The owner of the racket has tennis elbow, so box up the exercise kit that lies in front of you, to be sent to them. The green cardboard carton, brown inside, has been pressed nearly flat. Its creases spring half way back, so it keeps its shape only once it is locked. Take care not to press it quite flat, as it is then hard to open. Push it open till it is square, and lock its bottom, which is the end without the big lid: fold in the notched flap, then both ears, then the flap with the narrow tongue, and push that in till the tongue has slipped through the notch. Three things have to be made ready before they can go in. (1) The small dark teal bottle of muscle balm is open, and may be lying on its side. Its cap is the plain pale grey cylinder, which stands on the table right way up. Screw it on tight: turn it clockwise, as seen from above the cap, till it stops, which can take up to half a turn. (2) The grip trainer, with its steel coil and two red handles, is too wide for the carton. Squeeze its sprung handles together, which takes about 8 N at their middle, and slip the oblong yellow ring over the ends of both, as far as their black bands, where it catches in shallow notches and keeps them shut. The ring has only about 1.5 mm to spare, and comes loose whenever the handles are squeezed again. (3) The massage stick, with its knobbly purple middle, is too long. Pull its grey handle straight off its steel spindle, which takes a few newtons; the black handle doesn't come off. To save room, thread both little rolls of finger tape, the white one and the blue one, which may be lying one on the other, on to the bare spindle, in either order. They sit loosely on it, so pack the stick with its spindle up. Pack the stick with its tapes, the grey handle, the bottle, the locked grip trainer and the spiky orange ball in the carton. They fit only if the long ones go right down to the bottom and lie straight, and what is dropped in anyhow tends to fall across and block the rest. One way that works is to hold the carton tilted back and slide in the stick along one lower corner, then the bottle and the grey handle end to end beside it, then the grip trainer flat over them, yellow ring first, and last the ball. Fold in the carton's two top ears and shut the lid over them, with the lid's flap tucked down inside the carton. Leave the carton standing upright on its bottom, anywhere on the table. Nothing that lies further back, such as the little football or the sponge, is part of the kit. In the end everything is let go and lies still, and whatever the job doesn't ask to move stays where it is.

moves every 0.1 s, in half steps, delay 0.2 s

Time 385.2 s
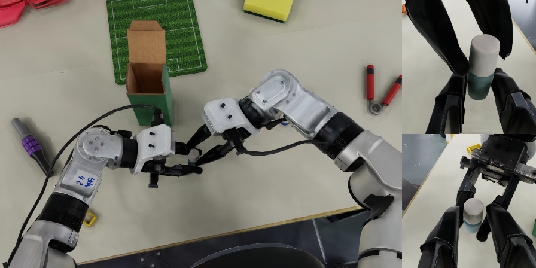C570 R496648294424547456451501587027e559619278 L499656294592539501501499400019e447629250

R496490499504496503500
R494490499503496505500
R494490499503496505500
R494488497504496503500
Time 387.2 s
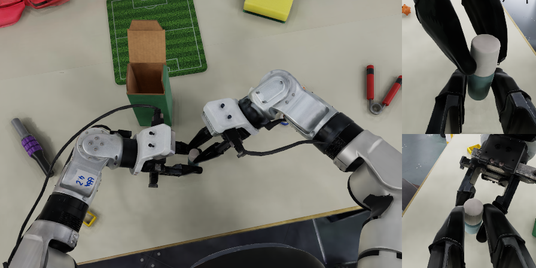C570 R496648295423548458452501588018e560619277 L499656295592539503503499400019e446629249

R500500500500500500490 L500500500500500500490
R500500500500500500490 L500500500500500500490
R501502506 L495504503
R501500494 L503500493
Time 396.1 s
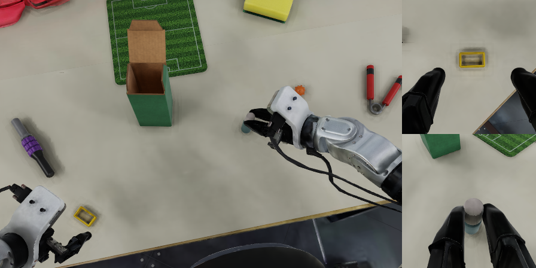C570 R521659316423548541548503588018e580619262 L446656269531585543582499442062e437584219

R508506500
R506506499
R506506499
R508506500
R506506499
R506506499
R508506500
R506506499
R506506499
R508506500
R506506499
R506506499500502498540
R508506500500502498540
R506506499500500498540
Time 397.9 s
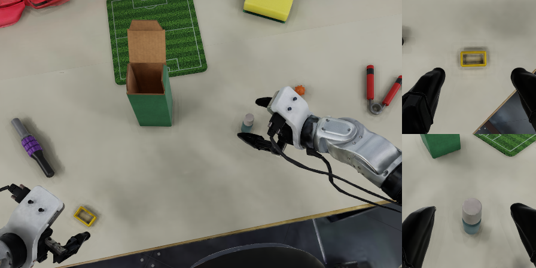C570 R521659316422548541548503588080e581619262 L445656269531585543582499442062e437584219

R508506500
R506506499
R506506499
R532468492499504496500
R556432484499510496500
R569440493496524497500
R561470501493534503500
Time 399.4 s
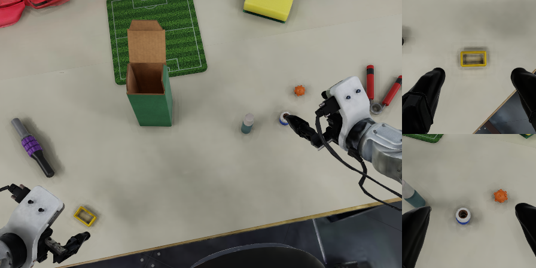C570 R548652320455555570586506551081e588605252 L445656269531585543582499442062e437584219

R581508521495548495500
R583508522495548495500
R586510520495548495500
R586512520493548495500e502522498
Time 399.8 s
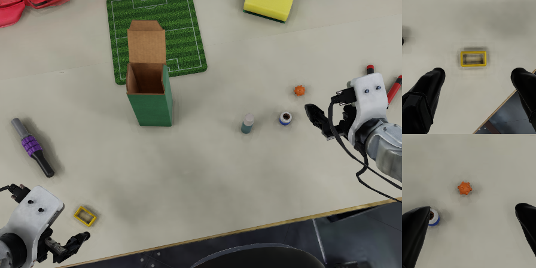C570 R560653324476558578597507525081e588605252 L445656269531585543582499442062e437584219

R584512520493548495500e502530500
R586508520495548493500
R562496516499532494500
R557500511497528493500
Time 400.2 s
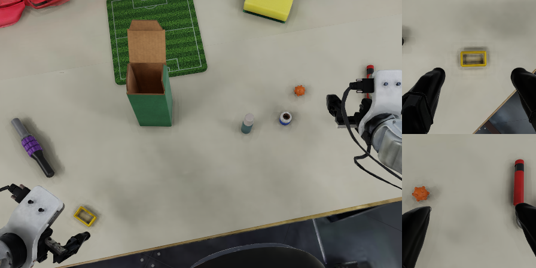C570 R572656327498562579600506497081e588608252 L445656269531585543582499442062e437584219

R555502510497528493500
R557504511497530493500e495530505
R544504504497522495500e498528500
R542498504497518493500
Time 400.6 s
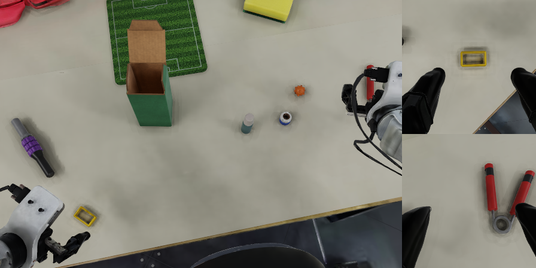C570 R578656329510563577598505483081e587611254 L445656269531585543582499442062e437584219

R542492506500516492500
R538500503499516494500
R534500502499514494500
R532498504499514494500e493524503
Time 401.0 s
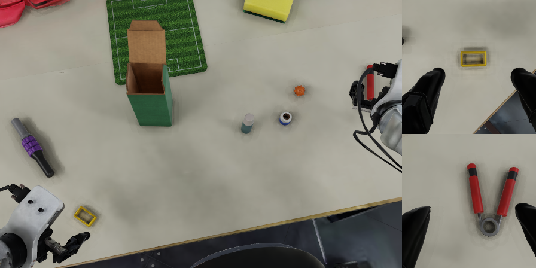C570 R583657330519564574596504472081e586615255 L445656269531585543582499442062e437584219

R532500504499514494500e493528503
R536496503499514494500
R536492501500512492500
R523496498499506494500
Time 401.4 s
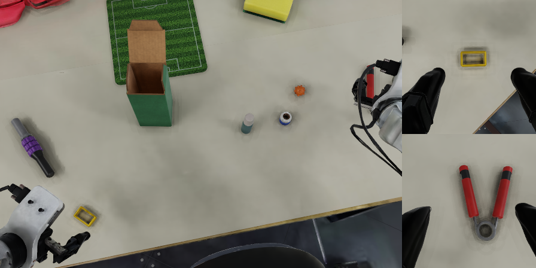C570 R586658331524565572594504465081e585618256 L445656269531585543582499442062e437584219

R516498499499502494500
R513498498
R514498499
R513498496
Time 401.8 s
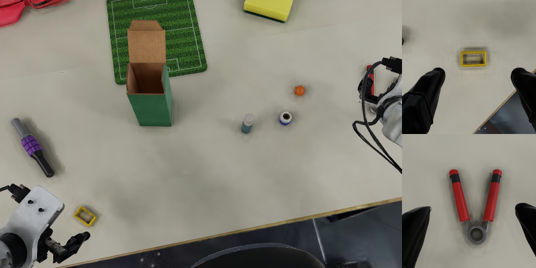C570 R587658332526565571593503463081e585619256 L445656269531585543582499442062e437584219

R513498496
R511500498
R513498498
R513498496
R513500496
R513498496
R513498496
R513500496
R513498496
R513498496
R513498496
R513500496
R513500496
R511498498
R511498498
R511498498
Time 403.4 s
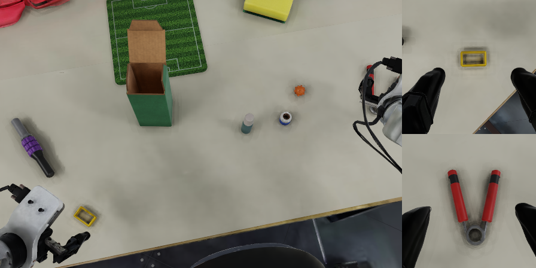C570 R588658332527565571593502463081e584619257 L445656269531585543582499442062e437585219

R509498498
R511498498
R511498498
R511498498
R518516512501504496500 L503524507500498500500
R525530521501506494500 L506542511500496500500
R526534523499506494500 L506544513500496500500
R526532515499504494500 L502536513
R522530512 L502530511
R516526511 L502528509500498502500
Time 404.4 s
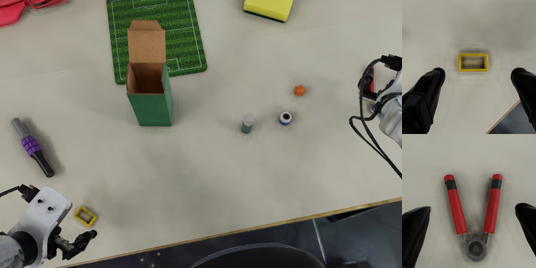C570 R590662336529564571592502461081e581621260 L447663271531585543583498444062e434591219

R513520508 L503520507
R511516506 L505516507
R509516506 L506514509
R509514508 L506514509
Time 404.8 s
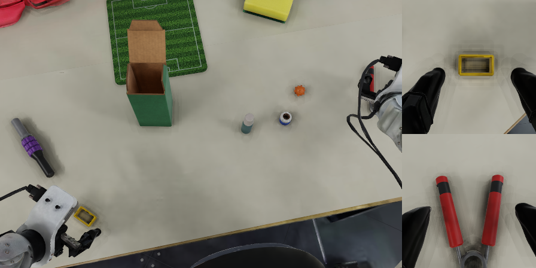C570 R592666337530564571592501460081e579623262 L447667271530585543584498445062e432596219

R509516506 L506514509
R507514505 L504512509
R506510501 L505506507
R504504501 L503502505
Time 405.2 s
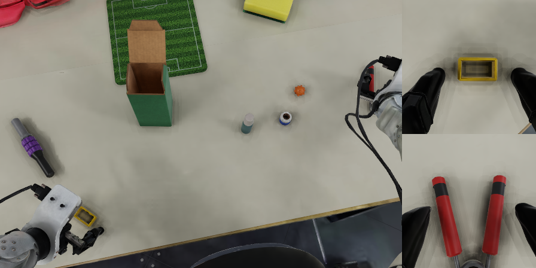C570 R593668339530564571592501460081e577624264 L447670272530585543584498445062e431600219

L506500503
L506500503
L506500503
L507500503
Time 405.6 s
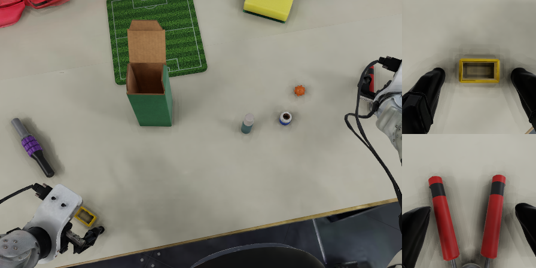C570 R593669339530564571592501460081e577624264 L447670272529585543584499445062e431601219

L507500503
L506500503
L506498503
L507500503
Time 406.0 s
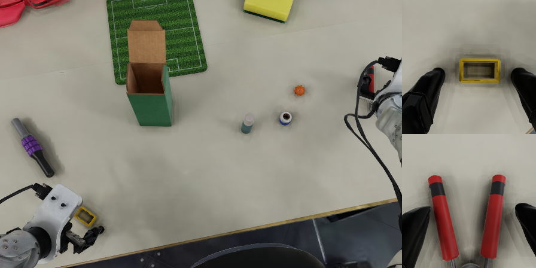C570 R593669339530564571592500460081e577624264 L447670272529585543584499445062e431601219

L507500503
L507498503
L507500503
L507500503
L507498503
L507500503
L507500503
L507500503
L507500503
L506498503
L506500501
L504500501
hold
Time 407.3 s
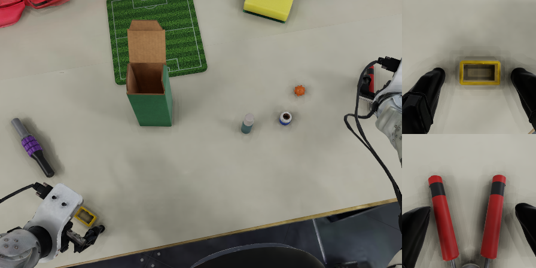C570 R593669339530564571592500461081e577624264 L447670273530585543584499445062e431601219

R500500500498500500460 L504500501500500498460
R500500500498500500460 L504498501500500498460
R500502498498500500460 L504500501500500498460
R500502498500500500460 L504498501500500498465
R498502498500500500462 L502498500502500500465
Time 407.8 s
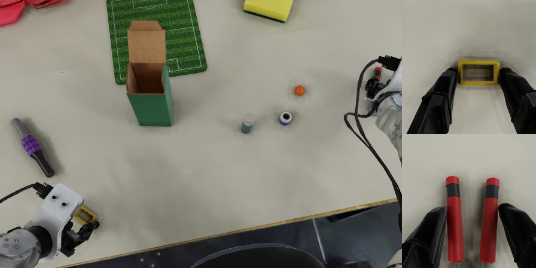C570 R593669339531564571592500460044e576624264 L447670273530585543584499445036e431601219

R498504498500500500471 L502500500500500500465
R498504498500500500471
R500504498498500502471
R500504498 L504498499
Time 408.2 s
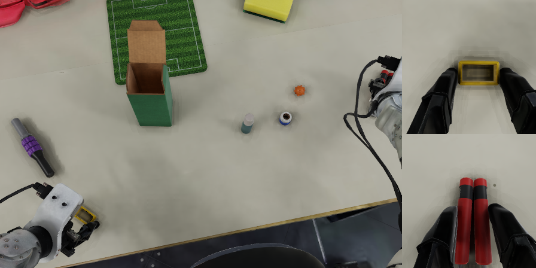C570 R593669339531563571592500460031e576624264 L447670273529585543584499445036e431601219

R501504496 L504498499
R501502496
R499504496
R501504496
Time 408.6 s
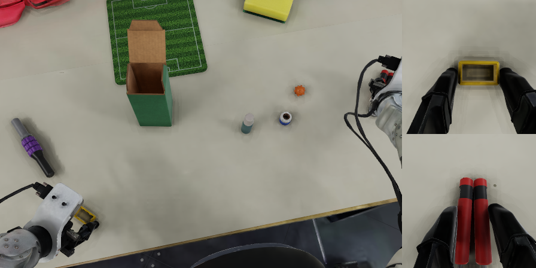C570 R593669339530564571592500460031e576624265 L447670273529585543584499445036e431601219

R501504496
R488472490502492502490 L511462504503506493490
R473440483503482505490 L522426510507510485490
R446442476506468511490 L544424516511518476490
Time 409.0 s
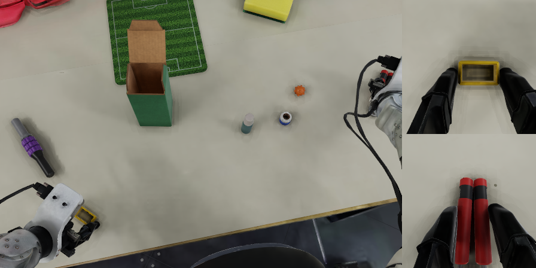C570 R593668339530564571592499462031e578623263 L447669273530585543583499445036e431599219

R425458478511460518490 L561442522513522466490
R420476473510458520490 L565456524515524464490
R423472475512458521490 L562458526515524462490
R425468478515458519490 L556458527515522464490
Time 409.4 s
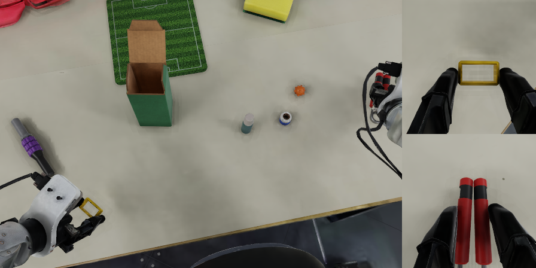C570 R585662332511564576598505481031e585619255 L456658275549576543575489434036e432596219

R425470476515458519490e514494466 L554458524516524466490
R428470474515458519490e512498468 L554458524516524468490
R431466477515458517490 L555460522516524468490
R431466475515458515490 L555460522514524468490
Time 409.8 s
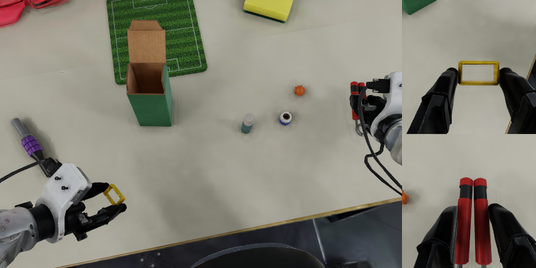C570 R572660326484559579598518507031e588617249 L467650280570558541561480423036e431603221

R434468473515458515490 L551462522514524468490
R434472471514458515490 L553462522514524468490
R436472470514458515490 L551464520512524468490
R437474468514458515490 L554464518512524468490
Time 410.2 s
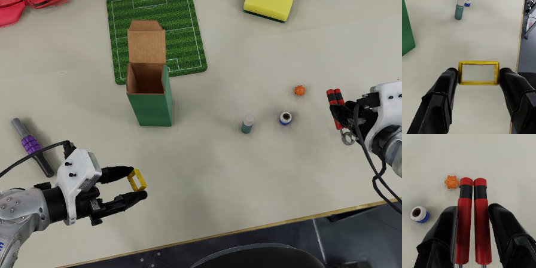C570 R560656321458551575591526533031e589616245 L477643284586538534544476414036e431612226

R437476468514458515490 L554464518512524468490
R437476468514460515490 L554462518514524468490
R436482464510460514490 L555460521514524468490
R436482464510458514490 L534474513510516479490
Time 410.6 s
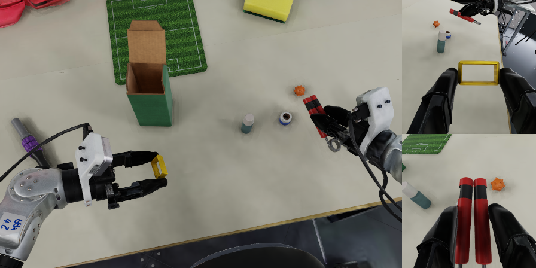C570 R549653315436541565577530557030e589617245 L487637287596517523526475407036e433620232

R436484464510458514490 L515490505506508491490
R436486462510458514490 L504498501
R440488460510460514490 L506496499
R440488460510460514490 L506496499
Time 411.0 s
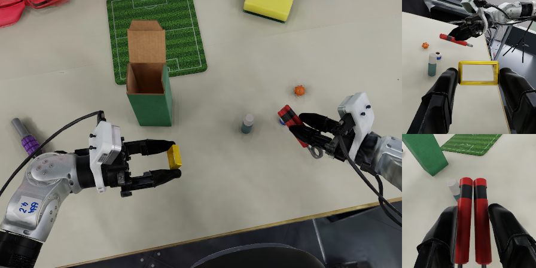C570 R537650309418532547556531577030e588620246 L490634289598508518519477405036e436624237

R440488460508460514490 L506494499
R440488462508458514490 L506494499
R440488460508458514490 L506494499
R442490461508460514490 L506494499
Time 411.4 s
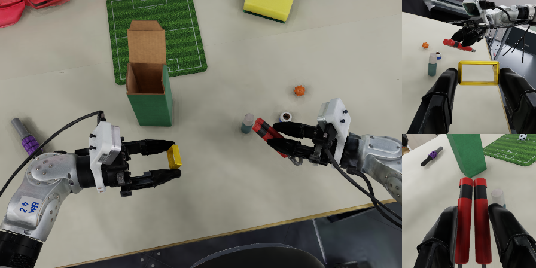C570 R526647302406521526531529590030e585624250 L490634289598508517519477405036e436624237

R443492459508460514490 L506496499
R442490461508460514490 L504496499
R448490464506462513490
R464494473502474509490
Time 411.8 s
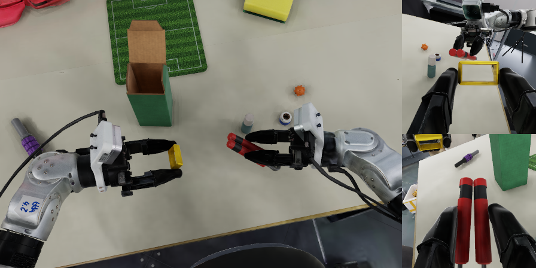C570 R515645296401512502505525597030e581628255 L491634289598507517518477404036e436624237

R471492482501484506490
R472488487501488504490
R472484489501490506490
R478488490499492504490
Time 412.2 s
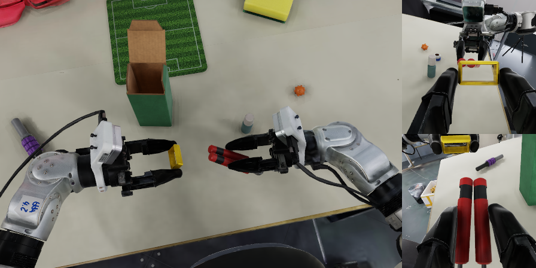C570 R509644293401509489492523597030e578630258 L491634289598507517518477404036e436624237

R479488490499492504490
R481488492499494504490
R483488493499494504490
R483488493501494504490
